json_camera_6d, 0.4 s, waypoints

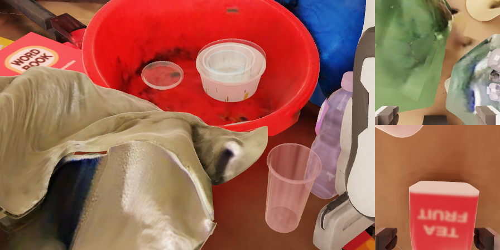R 293 202 877, 5 87 49, 78 -34 52, 77. L -399 430 -3, -3 71 71, 51 -60 62, 78. Camera 781, 1 -74 -68
{"right": {"position": [0.293, 0.202, 0.877], "rotation": [-0.624, -0.354, 0.696, 0.779, -0.345, 0.523], "gripper": 0.077}, "left": {"position": [-0.399, 0.430, -0.003], "rotation": [-0.861, -0.377, 0.342, 0.508, -0.599, 0.619], "gripper": 0.078}}

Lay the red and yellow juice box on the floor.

{"right": {"position": [0.293, 0.167, 0.842], "rotation": [-0.619, -0.297, 0.727, 0.774, -0.390, 0.500], "gripper": 0.078}, "left": {"position": [-0.399, 0.430, -0.003], "rotation": [-0.861, -0.377, 0.342, 0.508, -0.599, 0.619], "gripper": 0.078}}
